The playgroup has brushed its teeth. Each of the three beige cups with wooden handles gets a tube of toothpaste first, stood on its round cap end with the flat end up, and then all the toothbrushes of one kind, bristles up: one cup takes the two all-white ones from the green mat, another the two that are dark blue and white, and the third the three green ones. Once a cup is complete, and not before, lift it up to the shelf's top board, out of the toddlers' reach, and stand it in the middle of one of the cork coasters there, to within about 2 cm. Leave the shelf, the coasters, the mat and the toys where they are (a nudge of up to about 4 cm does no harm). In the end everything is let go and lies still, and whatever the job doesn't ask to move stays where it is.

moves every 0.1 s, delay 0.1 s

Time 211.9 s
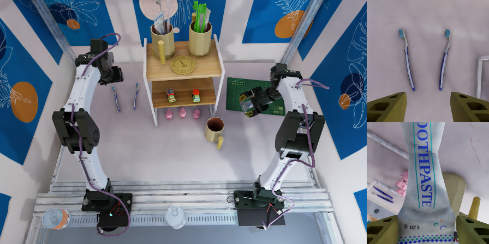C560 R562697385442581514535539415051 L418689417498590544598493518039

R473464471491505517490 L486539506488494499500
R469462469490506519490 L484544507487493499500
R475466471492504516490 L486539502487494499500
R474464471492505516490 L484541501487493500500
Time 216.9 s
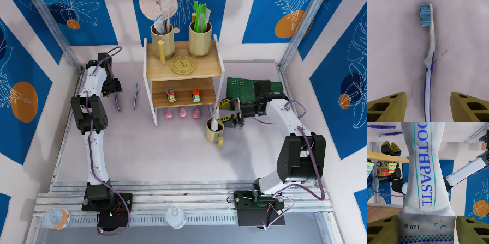C560 R531684366405530505496503400051 L406726425494598517593500536039

R508544514506500497490 L500497501
R509543514505501497490 L500497501
R510542514505501497490 L500497501
R509539513505501498490 L500497501
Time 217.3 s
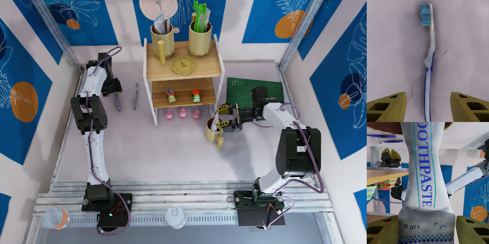C560 R532694366405530504496502400051 L406726425494598517593500536039

R509536514504501498490 L500497501
R508532512503501498490 L500497501
R507529511503501498490 L500497501
R506524509503501498490 L500498501
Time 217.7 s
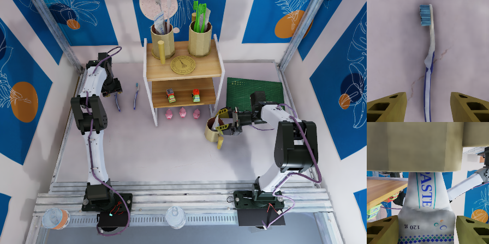C560 R533702367405531505496502400051 L406726425494598517593500536039

R506521508502501498490 L500498501
R506517508502501498514
R506515508502501498512
R506514507502501498508
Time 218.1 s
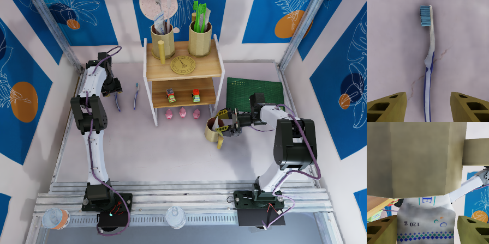C560 R534704368405531505496502400062 L406725425494598517593500536039

R505514507502501498500
R505514507
R504512506
R513501503
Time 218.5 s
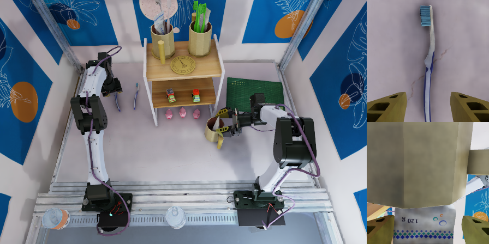C560 R534706369405531505495503400062 L406725425494598517593500536039

R521491500
R530481498499501497500
R534473495498501497500
R531475491495502494500
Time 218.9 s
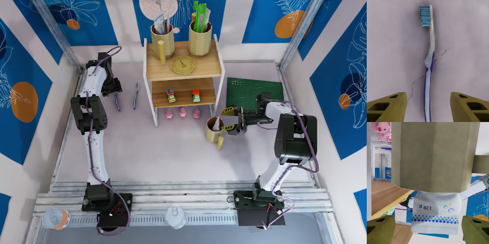C560 R544702372406532511492509401062 L406725425494598517593500536039

R526480489492503493500
R520485489491503492500
R516484491492503492500
R510485493495501494500
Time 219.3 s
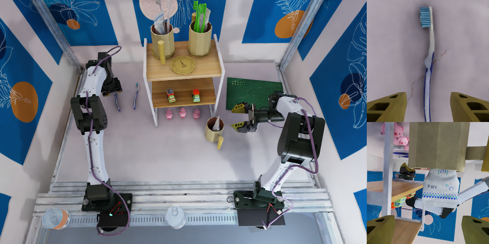C560 R552700372409539514487505401062 L406725425494598518593500536039

R509485494495501493500
R508486495495501492500
R509487497495502492500
R509488497495502492500
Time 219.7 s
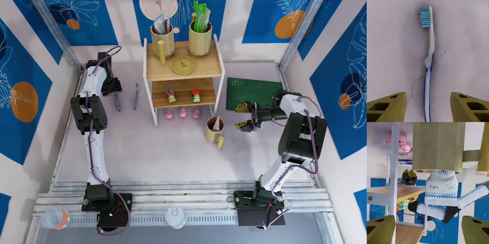C560 R555699373412545514487505401062 L406725425494598518593500536039

R506488496495502494500
R506488496494503493500
R506488497494503493500
R506487497494504493500
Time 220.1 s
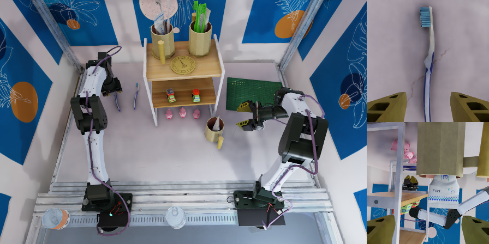C560 R557700373415550514486503401062 L406725425494598518593500536039

R504486497495503495500
R502487495496503497500
R501486495497502498500
R501486495497502498500
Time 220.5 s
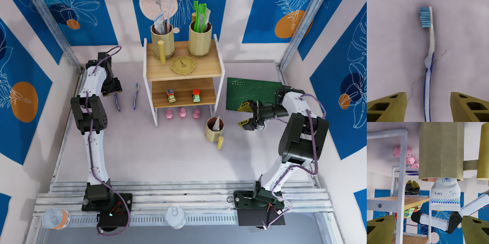C560 R558700374416553514485502401062 L406725425494598518593500536039

R500486495497502498500
R500487495
R500491496
R500497497
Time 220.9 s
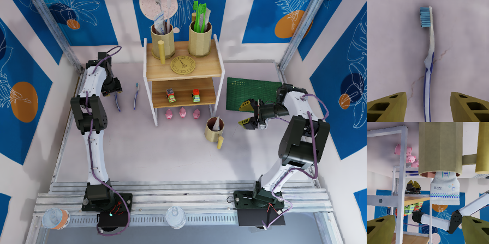C560 R558696373417555515483501401062 L406725425494598518593500536039

hold
hold
hold
hold
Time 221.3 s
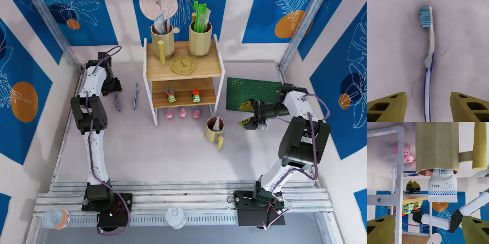C560 R558696372418555514483500401062 L406725425494598518593500536039

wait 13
L499514506
L498528511
L498530511
L498540511
L498549510496500500500
L498549509496500500500
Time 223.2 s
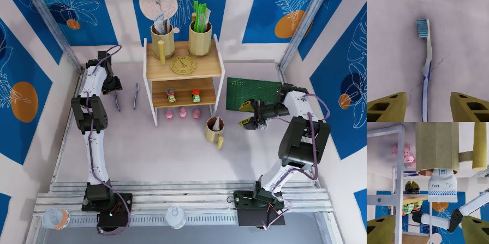C560 R558696372418555514483500401062 L405727429493598520593499536039

L498546508497500500500
L498541504497500500500
L498538503
L499539502497500500492
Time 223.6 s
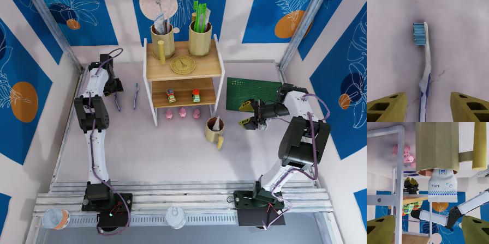C560 R558696372418555514483500401062 L405731431493598521593499536039

L499542499496500500492
L499542496495500500490
L499542494494500499494
L499540493494500499500
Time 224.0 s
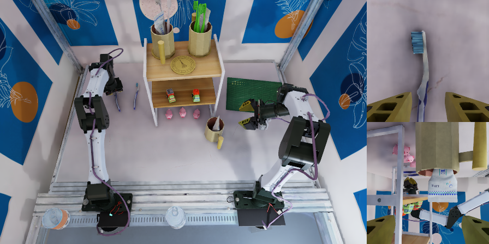C560 R558696372417555514483499401062 L405732432493597523593498536026

L499538494494500499500
L500538494494500499500
L500537493494500499500
L500534493494500499473
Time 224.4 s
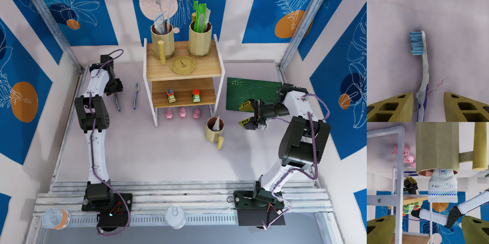C560 R558696372418555514483500401062 L405735432493597522593498536026

L500524494495500500473
L500513496497500499489
L501513496497500499489
L501513496497500499489
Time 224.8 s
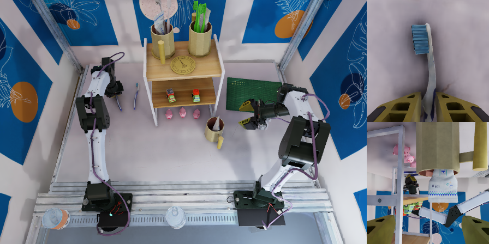C560 R558696372418555514483500401062 L404737431493598521593499536011

L501499496497500499490
L501485496497500499490
L501485496497500499490
L501486496
L501491495
L501494495497500499490
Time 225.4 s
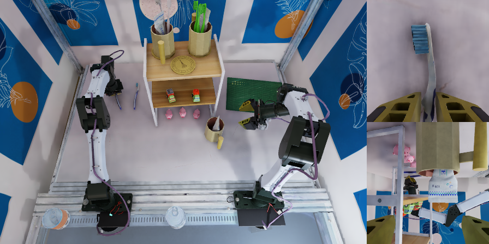C560 R558696372418555514483500401062 L404735432493598520593500536011

L501494497
L501494498
L501496497
L501498498
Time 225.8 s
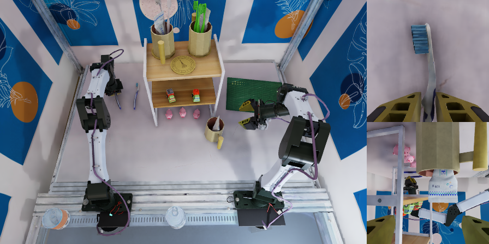C560 R558696372418555514483500401062 L404734431493598518593500536011

L500499499
hold
hold
L505486493503503499490
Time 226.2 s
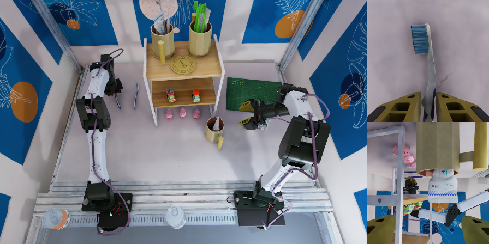C560 R558696372418555514483500401062 L404733431493598518593500536011

L509472486506506498490
L515457476510508498490
L518434480518510498490
L523425480524512498490
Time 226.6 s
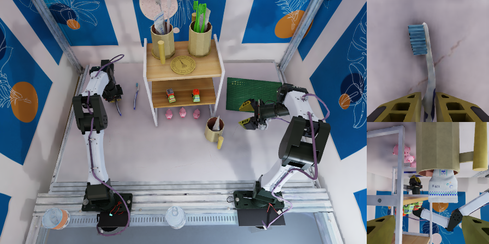C560 R558696372418555514483500401062 L407732418496599512594500533011

L528426480527513497490
L534434473526514497490
L538441470525514497490
L539450473523514497490
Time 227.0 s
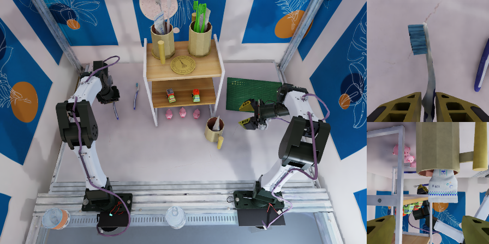C560 R558696372418555514483500401062 L412715405500596529597492524011

L537456477521513498490
L533460480520512498490
L524469489516509498490
L525471486516509498490
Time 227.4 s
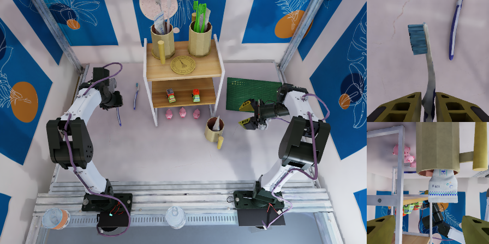C560 R558696372418555514483500401062 L421705395506591541598487514011

L527471483516509498490
L532470473517510498490
L527470482516509498490
L526469483517509497490
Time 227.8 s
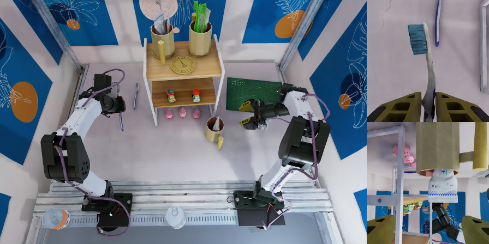C560 R558696372418555514483500401062 L427701387509588546599486507011

L527473481517509497490
L531475473517510497490
L528475481515509497490
L527473483517509496490
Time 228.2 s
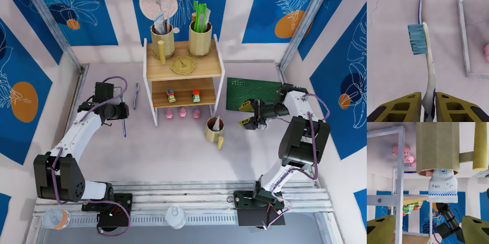C560 R558696372418555514483500401062 L434697378514584553599485498011

L528476481517509495490
L533478472518511494490
L527477480516508495490
L528475483518508493490
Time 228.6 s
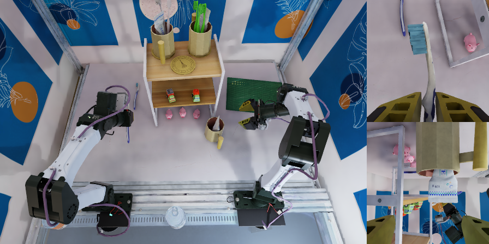C560 R558696372418555514483500401062 L441693370521578559598483487011

L531475483519509493490
L533478480519510493490
L536473483521511491490
L537470488523511490490
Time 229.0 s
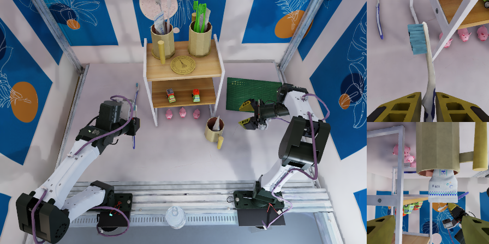C560 R558696372418555514483500401062 L451690362533570563594480473011

L531473493520509491490
L534470498521508490490
L537467502522508489490
L536468502522508489490
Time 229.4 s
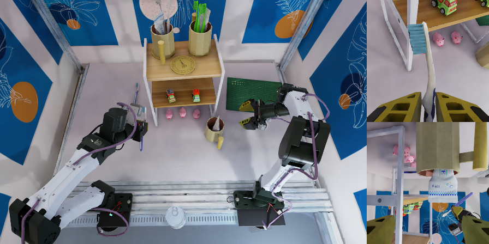C560 R558696372418555514483500401062 L461686359544561566589480459011

L537466505522507488490
L539465509522507487490
L543465510522508487490
L545466511522508487490
